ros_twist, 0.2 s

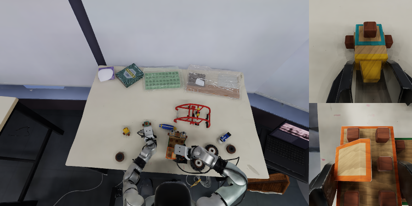R 255 -45 86, 10 65 -76, 99 -15 0, 63. L 422 125 11, 85 19 -49, 23 -97 1, 30. Camera 71 60 1021, 48 2 -88, 4 -100 0

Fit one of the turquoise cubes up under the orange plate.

right_twist: {linear: {x: 0.000, y: 0.000, z: 0.000}, angular: {x: 0.00, y: 0.00, z: 0.00}}
right_gripper: {position: 0.050}
left_twist: {linear: {x: -0.005, y: 0.003, z: 0.061}, angular: {x: 0.00, y: 0.00, z: 0.00}}
left_gripper: {position: 0.018}
